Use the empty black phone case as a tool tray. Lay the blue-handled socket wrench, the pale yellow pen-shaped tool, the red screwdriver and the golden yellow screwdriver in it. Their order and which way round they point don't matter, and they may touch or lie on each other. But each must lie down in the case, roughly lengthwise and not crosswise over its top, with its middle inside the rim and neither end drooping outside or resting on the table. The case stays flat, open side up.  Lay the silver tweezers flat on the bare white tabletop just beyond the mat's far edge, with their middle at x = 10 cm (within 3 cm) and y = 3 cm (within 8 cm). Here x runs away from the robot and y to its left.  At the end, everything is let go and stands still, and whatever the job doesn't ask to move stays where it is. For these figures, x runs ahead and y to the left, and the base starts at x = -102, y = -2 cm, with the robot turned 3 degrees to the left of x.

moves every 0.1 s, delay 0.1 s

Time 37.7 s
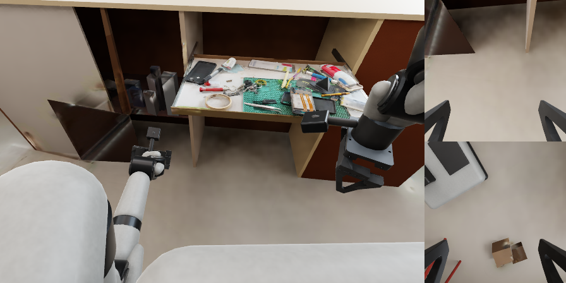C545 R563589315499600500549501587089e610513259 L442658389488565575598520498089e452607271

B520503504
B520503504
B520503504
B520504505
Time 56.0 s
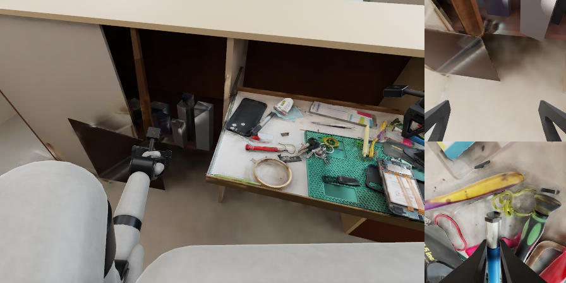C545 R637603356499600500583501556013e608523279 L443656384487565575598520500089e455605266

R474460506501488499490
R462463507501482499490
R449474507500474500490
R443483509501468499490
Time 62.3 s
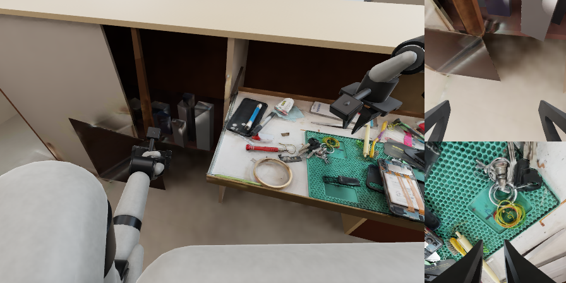C545 R589589344500600498453502588021e609508262 L443656384487565575598520500089e455605266

R569495469501523500500
R569495469501523500500
R572495469501523500500
R567499469501522500500
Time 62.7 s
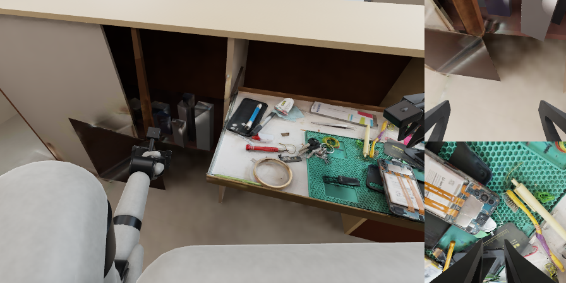C545 R616588332500600498481502598021e611506248 L443656384487565575598520500089e455605266

R563502470501520500500
R550509474500515501500
R540512479500512501500
R523512488500507501500
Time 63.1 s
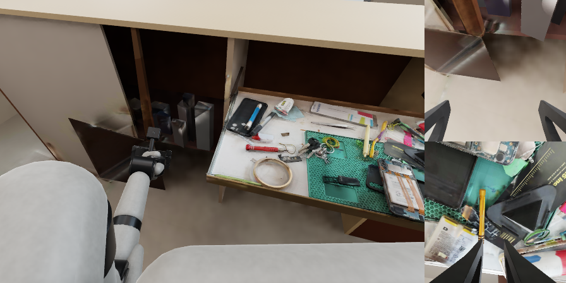C545 R640590322500600499506501600020e612506242 L443656384487565575598520500089e455605266

R511510494501503501500
R503504499
R500501499
hold
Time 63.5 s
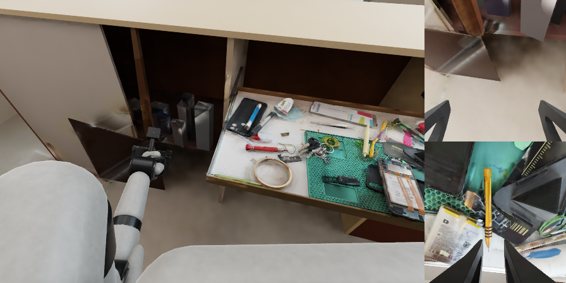C545 R645593320500600499511501599021e612507243 L443656384487565575598520500089e455605266

R499498500
R499498501
R498498501
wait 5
R500502499
R500506498
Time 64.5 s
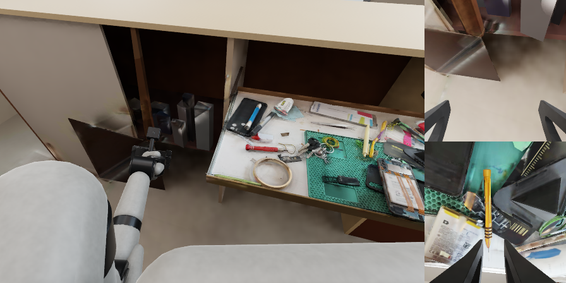C545 R644593320500600500511500599021e613507243 L443656384487565575598520500089e455605266

R500514496499501500500
R499520495499502500500
R499520496
R498518498
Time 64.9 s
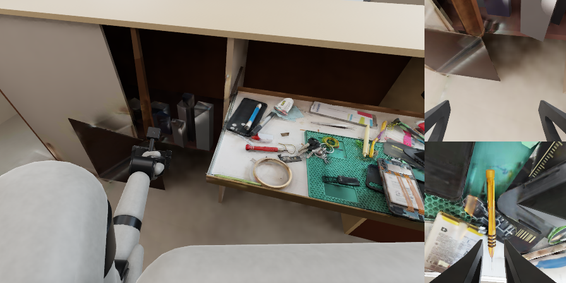C545 R645598318499600500512500599020e613508244 L443656384487565575598520500089e455605266

R498512501
R499508500
R500503500
hold
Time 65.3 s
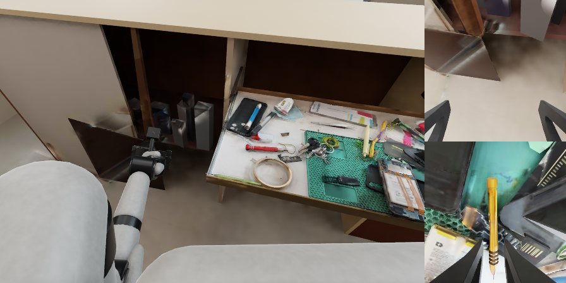C545 R644602318498600500512500599020e613509245 L443656384487565575598520500089e455605266

hold
hold
R501501500499501499480
R501500500499501499480
R499500500500500500492
